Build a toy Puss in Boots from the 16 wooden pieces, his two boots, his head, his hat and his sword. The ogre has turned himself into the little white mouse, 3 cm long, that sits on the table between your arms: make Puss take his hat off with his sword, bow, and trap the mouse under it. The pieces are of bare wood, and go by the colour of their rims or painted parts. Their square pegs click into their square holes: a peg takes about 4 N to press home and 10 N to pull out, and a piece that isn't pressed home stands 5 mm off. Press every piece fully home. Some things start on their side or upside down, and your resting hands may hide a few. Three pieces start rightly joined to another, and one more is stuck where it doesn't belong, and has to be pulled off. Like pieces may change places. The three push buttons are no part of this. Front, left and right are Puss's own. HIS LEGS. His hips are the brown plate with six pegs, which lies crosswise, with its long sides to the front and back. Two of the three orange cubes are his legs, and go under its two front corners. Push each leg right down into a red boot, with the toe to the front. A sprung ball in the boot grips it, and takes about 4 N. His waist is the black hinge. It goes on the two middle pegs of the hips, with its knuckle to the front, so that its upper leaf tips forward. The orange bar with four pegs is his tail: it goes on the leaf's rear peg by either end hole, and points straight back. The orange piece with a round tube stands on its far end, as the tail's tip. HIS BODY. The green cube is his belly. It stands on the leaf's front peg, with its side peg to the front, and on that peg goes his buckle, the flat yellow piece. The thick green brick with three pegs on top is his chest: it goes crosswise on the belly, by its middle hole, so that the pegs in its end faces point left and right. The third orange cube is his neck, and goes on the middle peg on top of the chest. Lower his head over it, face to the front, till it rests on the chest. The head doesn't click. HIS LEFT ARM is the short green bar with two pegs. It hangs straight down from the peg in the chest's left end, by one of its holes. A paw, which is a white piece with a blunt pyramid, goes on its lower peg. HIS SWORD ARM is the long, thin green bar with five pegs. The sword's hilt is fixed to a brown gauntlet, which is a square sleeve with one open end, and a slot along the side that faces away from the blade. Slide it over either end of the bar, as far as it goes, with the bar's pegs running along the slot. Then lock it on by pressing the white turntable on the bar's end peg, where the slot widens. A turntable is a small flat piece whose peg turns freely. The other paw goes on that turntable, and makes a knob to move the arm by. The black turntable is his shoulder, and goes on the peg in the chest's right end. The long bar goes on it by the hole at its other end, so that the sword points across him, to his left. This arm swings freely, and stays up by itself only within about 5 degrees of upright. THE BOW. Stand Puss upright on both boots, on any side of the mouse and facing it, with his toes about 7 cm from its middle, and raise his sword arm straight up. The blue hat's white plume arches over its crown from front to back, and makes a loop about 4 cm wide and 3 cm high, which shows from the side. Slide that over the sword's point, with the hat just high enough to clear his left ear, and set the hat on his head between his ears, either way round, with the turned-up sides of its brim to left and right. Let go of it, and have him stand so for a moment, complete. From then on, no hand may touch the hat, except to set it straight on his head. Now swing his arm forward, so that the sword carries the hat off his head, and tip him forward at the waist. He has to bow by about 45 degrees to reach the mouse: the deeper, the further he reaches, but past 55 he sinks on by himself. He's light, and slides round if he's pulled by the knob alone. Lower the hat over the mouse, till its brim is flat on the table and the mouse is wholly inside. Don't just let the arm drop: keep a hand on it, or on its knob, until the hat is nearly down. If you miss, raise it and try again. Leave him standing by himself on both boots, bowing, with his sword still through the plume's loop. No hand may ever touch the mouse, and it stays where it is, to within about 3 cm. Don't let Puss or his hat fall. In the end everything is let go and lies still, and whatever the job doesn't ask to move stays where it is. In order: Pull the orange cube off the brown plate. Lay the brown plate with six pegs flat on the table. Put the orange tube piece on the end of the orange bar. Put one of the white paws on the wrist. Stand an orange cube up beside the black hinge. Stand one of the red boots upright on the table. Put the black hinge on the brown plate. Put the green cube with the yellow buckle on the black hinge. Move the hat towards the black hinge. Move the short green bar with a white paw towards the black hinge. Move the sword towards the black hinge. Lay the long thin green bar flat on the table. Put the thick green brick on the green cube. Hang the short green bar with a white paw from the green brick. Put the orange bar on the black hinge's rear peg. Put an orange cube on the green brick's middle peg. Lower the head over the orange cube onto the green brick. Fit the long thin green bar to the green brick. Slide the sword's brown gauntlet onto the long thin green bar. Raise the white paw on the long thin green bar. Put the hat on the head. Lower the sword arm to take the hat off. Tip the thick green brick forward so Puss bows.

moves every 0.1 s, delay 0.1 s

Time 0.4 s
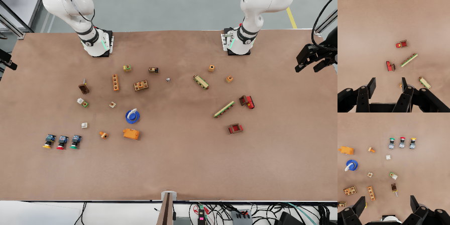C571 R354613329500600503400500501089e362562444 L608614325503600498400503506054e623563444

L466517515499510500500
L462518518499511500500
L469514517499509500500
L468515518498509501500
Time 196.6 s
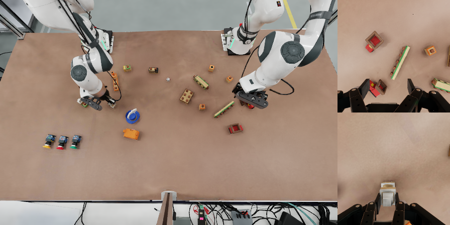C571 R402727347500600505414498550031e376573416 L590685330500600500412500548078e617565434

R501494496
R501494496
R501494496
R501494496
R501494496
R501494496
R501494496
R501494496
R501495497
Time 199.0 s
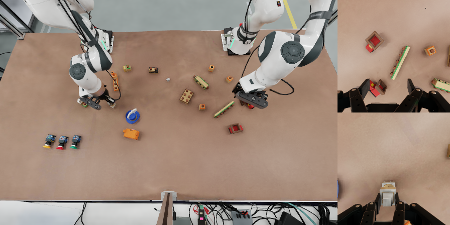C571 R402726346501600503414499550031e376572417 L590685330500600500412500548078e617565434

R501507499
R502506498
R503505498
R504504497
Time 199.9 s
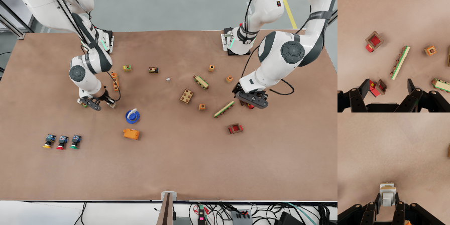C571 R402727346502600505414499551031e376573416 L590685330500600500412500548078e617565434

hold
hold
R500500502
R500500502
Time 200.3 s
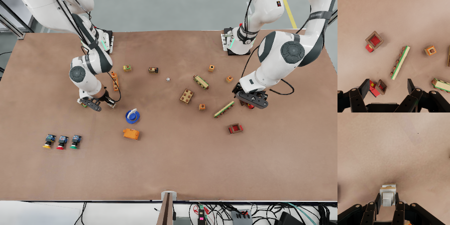C571 R403727345502600504414499551031e376573415 L590685330500600500412500548078e617565434

R499500502
R499500502
R499500502
hold
R499500502
R499500502
R499500502
R499500502
R499500502
R499500502
R499500502
R499500502
R499500502
R499500502
R499500502
R499500502
R499500502
R499500502
R499500502
R499500502
R499500502
R499500502
R499500502
R499500502
R499501503
R499501503
R499501503
R499501502
R499501502
R499501502
R499501502
R499501502
R499501502
R499501502
R499501502
R499501502
R499501502
R499501502
R499501502
R499501502
R499501502
R499502502
R499503502
R499503502
R499504502
R499505503
R499506503
R499507503
R499507503
R499507502
R499507502
R499507502
R499507502
R499507502
R499507502
R499507502
R499507502
R499507502
R499507502
R499507502
R499507502
R499504502
R499501502
R499497502
R499493502
R499492502
R499492502
R499493501
R500494500
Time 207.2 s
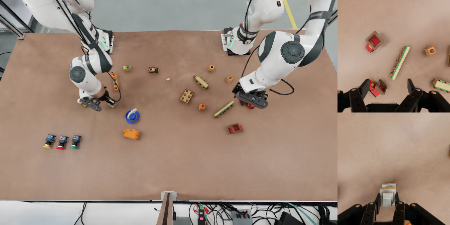C571 R402727346502600506414499551031e376573415 L590685330500600500412500548078e617565434

R500494499
R500494499
R500494499
R500494499
R500494499
R500494498
R501494498
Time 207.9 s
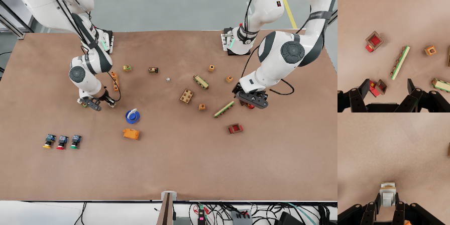C571 R402727347502600506414498551031e376573416 L590685330500600500412500548078e617565434

R501495497
R501496497
R501498498
hold
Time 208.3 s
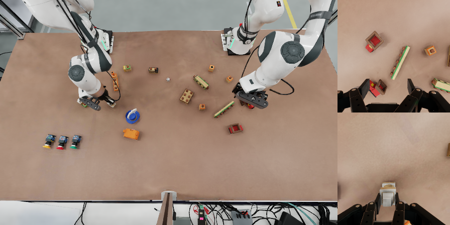C571 R402726346502600505414499551031e376572417 L590685330500600500412500548078e617565434

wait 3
R500495500
R500489500
R500487500500507500490
R501487499500514500490
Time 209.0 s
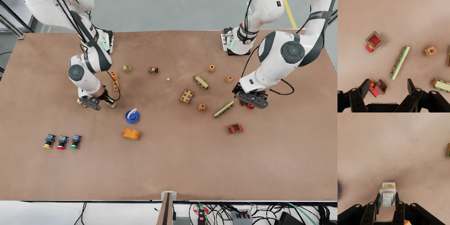C571 R402724346502600505414499552031e375572418 L590685330500600500412500548078e617565434

R501488499500521501490
R500490500501525501490
R501492501501526501490
R502492501501526501490
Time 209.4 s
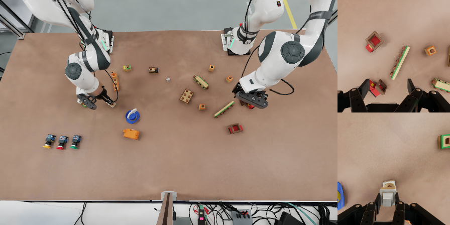C571 R402721345503600505427499568031e375571420 L590685330500600500412500548078e617565434

R502492500501527502490
R502492500501527502490
R503491500501527501490
R503491499500527501490
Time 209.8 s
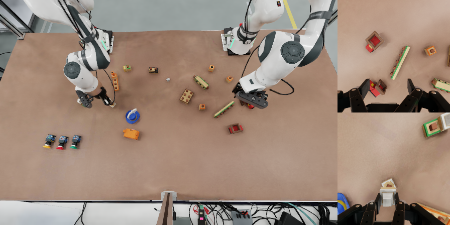C571 R402719346503600505447497585031e375570421 L590685330500600500412500548078e617565434

R503491499500527501490
R502491499500526501490
R502493500501519501490
R501495500501512501490
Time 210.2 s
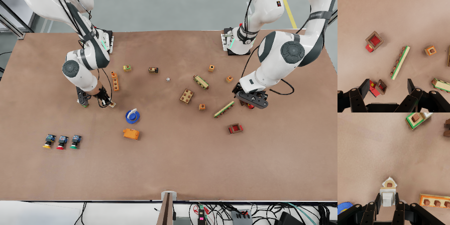C571 R403717345503600505468496595031e375569423 L590685330500600500412500548078e617565434

R501497500500507501490
R502498500500504500490
R502499500500503500490
R502499500500503500490
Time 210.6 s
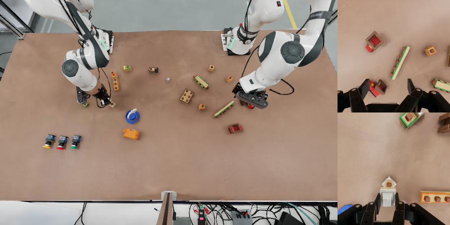C571 R403717345503600505472496596031e375569423 L590685330500600500412500548078e617565434

hold
hold
hold
hold
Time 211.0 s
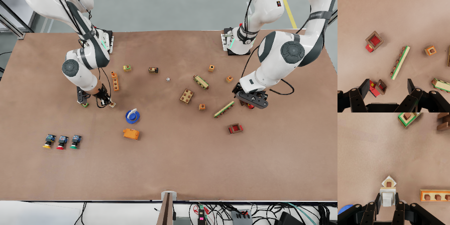C571 R403716346503600505474496596031e375569423 L590685330500600500412500548078e617565434

hold
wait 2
R500508500498504501490
R500513500496508502490
R500518499494510502490
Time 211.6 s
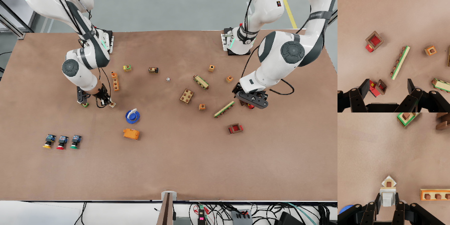C571 R403717346503600504478496597031e375569424 L590685330500600500412500548078e617565434

R499517498495507502490
R498518497496503502490
R497518495497500502490
R497519493497499502490
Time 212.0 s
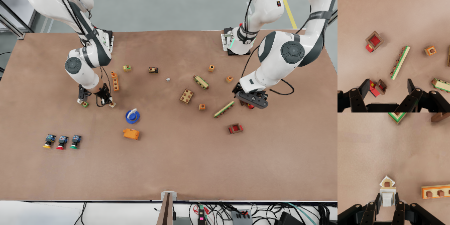C571 R404719347503600501485499599031e376569423 L590685330500600500412500548078e617565434

R498520493498499502490
R498520493498499502490
R499519493
R499518493
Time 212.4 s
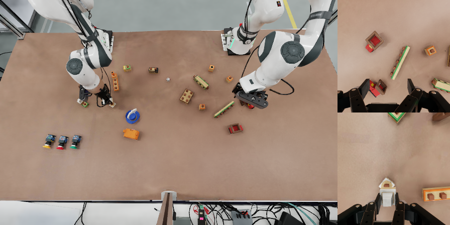C571 R403722347502600501485499599031e376570422 L590685330500600500412500548078e617565434

R500516493
R500514493
R500512492
R500511492
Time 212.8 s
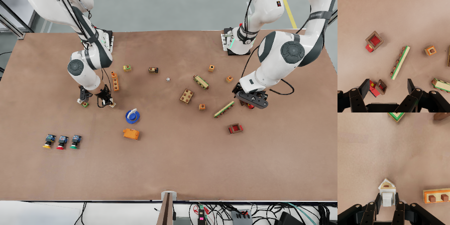C571 R403723347502600501485499599031e377571421 L590685330500600500412500548078e617565434

R500510492
R500510494
R500508495
R501504496
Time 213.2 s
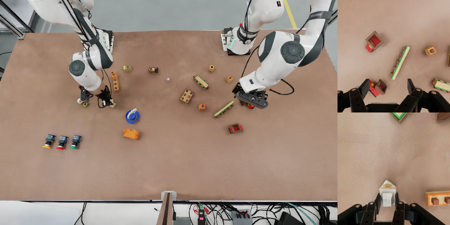C571 R403725346501600500484501599031e378571419 L590685330500600500412500548078e617565434

R501501496
R501498497
R501497499
R500498501
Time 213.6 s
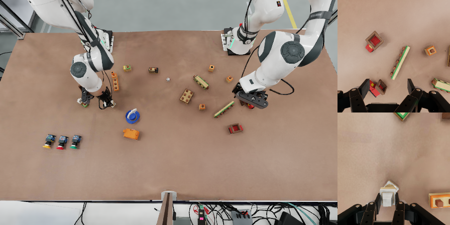C571 R403726345501600499484501599031e378572418 L590685330500600500412500548078e617565434

R500498502
R499499503
R499499503
R499499503
R499499503
R499499503
R499499503
R499501503
R499503503501499500490
R500504503
R500504502
R500504501
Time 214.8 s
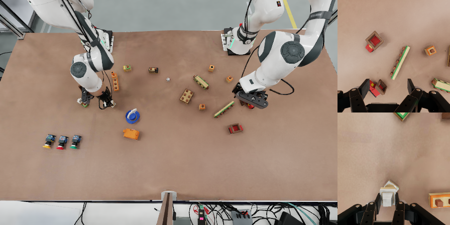C571 R403726345501600500484500599031e378572418 L590685330500600500412500548078e617565434

R500504501
R500504501
R500504501
R500503501
R500503500
R500503500
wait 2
R500500498
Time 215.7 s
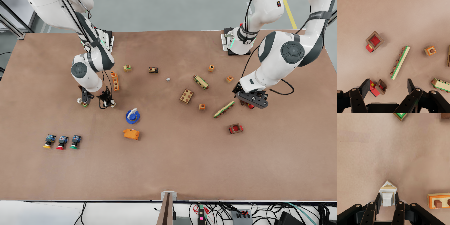C571 R403727346501600500483500599031e378573417 L590685330500600500412500548078e617565434

R500499497
R500499497
R501499497
R501499498
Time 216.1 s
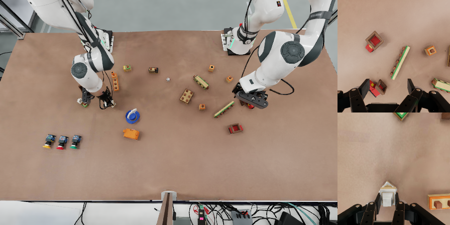C571 R403727346501600500483500599031e378573417 L590685330500600500412500548078e617565434

R501499498
R502499498
R501500498
hold
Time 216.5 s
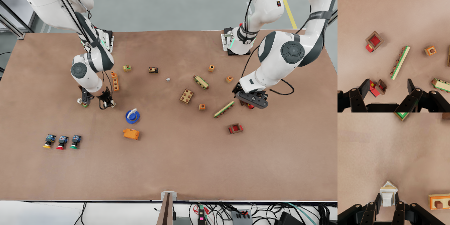C571 R403727345501600500483500599031e378573417 L590685330500600500412500548078e617565434

hold
hold
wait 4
R501502500
R501503500
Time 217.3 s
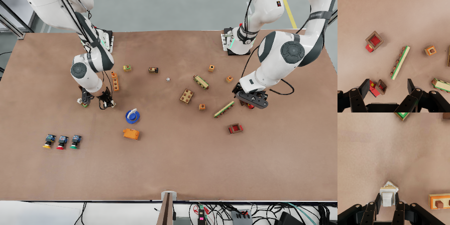C571 R403727345501600500483500599031e378573417 L590685330500600500412500548078e617565434

R501503500
R500503500
R500503499
R500503499
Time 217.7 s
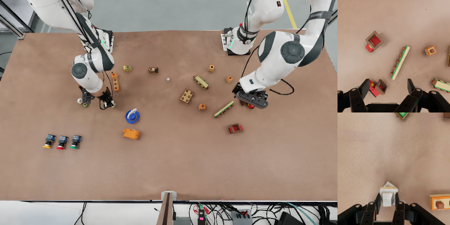C571 R403728345501600500483500599031e379573416 L590685330500600500412500548078e617565434

R500503499
R500502499
R501502499
R501501499
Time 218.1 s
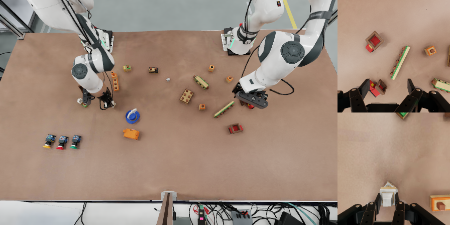C571 R403729345501600500483500599031e379574416 L590685330500600500412500548078e617565434

R501500500
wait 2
R500502500
R500504500
R499506501
R499508502
R499511504
R498513505
R498512505
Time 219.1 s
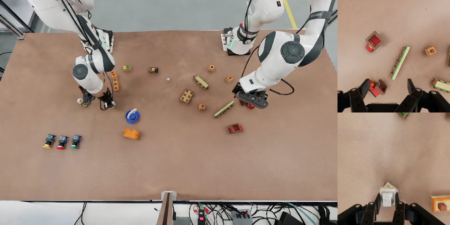C571 R403730345501600500483501599031e379574415 L590685330500600500412500548078e617565434

R498510505
R498509505
R498509505
R498509505
R498509505
R499505503
R499500501
R500496500
R500492500
R500492500
R500493501
R499495503
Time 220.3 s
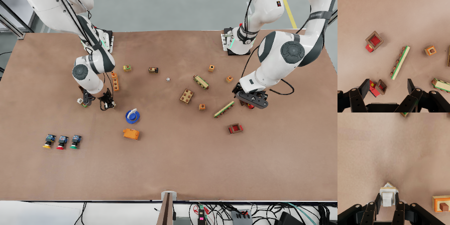C571 R403730344502600499483501599031e379574415 L590685330500600500412500548078e617565434

R498496503
R498496504
R498496504
R498496504
R498496504
R498496504
R498496504
R498496504
R499496503
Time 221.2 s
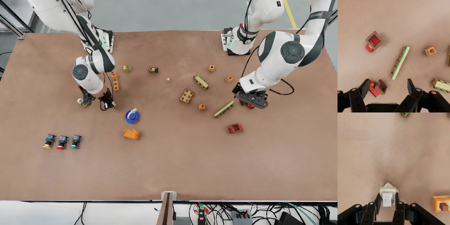C571 R403730345502600500483501599031e379574415 L590685330500600500412500548078e617565434

R499495502
R499495501
R499496501
R499498501
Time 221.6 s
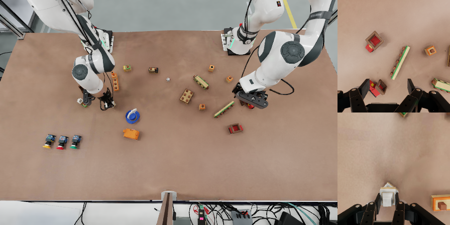C571 R403729345502600500483500599031e379574415 L590685330500600500412500548078e617565434

hold
R498501501
R498501502
R498501501
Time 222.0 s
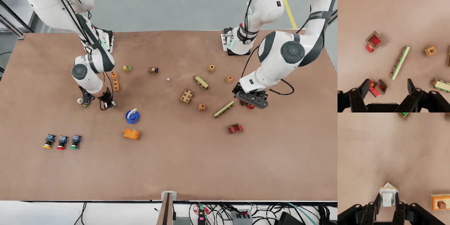C571 R403728345501600500483500599031e379574416 L590685330500600500412500548078e617565434

hold
hold
hold
hold
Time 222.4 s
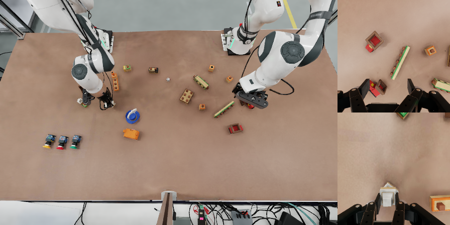C571 R403729345501600500483500598031e379574416 L590685330500600500412500548078e617565434

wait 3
R500504500
R500507500
R500508499
R500509499
R501510498
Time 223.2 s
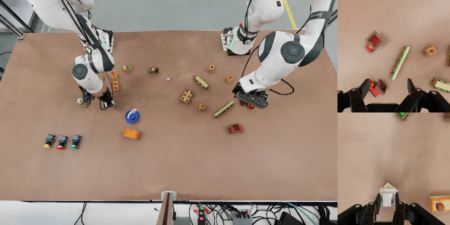C571 R403729346501600501483500598031e379574416 L590685330500600500412500548078e617565434

R501510497499508500490
R501509496499516500490
R502509496499522500490
R502509496499524500490
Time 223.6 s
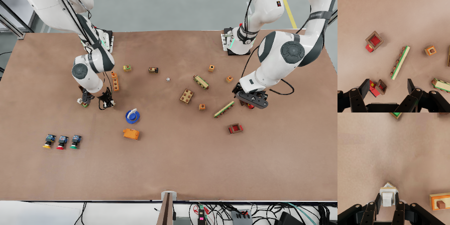C571 R402729346500600500495500600031e379574416 L590685330500600500412500548078e617565434

R502509496500526500490
R502510497500526499490
R503510496500527499490
R503510496500527499490
